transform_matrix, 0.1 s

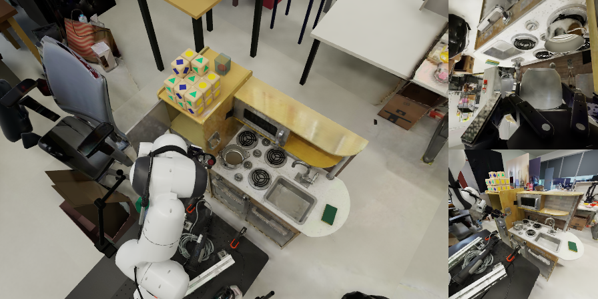R 490 218 245, 62 -58 -53, 65 76 -8, 66. Camera 90 -229 1515, 35 30 -89, 65 -76 0
matrix: -0.444 0.645 0.621 0.490 0.294 0.760 -0.580 0.218 -0.846 -0.075 -0.527 0.245; gripper: 0.066

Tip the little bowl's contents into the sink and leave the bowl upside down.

matrix: -0.385 0.785 0.486 0.496 0.362 0.613 -0.703 0.123 -0.849 -0.095 -0.520 0.244; gripper: 0.025
